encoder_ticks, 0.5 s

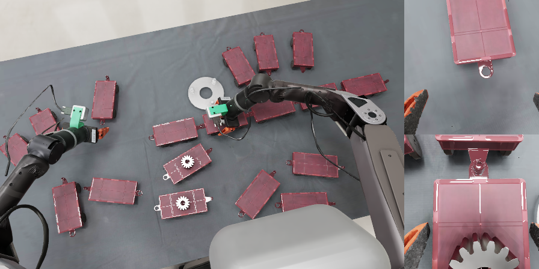R joints 22 157 -100 2 -54 -39, 504 -57 44, 0 51 -86, 100 -1 -1, 90. L joints -24 129 -97 16 40 -12, 582 373 77, 49 -24 -83, -42 -91 1, 98. Camera 214 82 923, 28 -8 -96, -26 -97 0
2304,3835,908,2072,1434,1610,90,1778,3511,945,2225,2508,1916,98

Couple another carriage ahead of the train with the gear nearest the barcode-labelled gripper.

2347,3846,940,2115,1457,1647,90,1777,3540,747,2375,2535,1565,98
